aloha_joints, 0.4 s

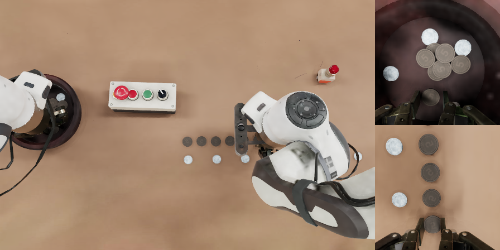R joints 18 13 7 -148 -4 160 -61, 393 -329 17, 0 -1 -100, 100 3 0, 28. L joints -37 18 0 -136 1 153 -62, 413 238 31, 0 1 -100, 44 -90 -1, 38. Camera 267 -113 892, 18 -2 -98, 2 -100 2
[-0.643, 0.318, 0.005, -2.373, 0.025, 2.669, -1.087, 0.43, 0.322, 0.227, 0.122, -2.584, -0.072, 2.793, -1.068, 0.32]

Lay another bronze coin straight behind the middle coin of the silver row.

[-0.642, 0.314, 0.006, -2.384, 0.025, 2.675, -1.086, 0.00, 0.322, 0.227, 0.122, -2.584, -0.072, 2.793, -1.068, 0.47]
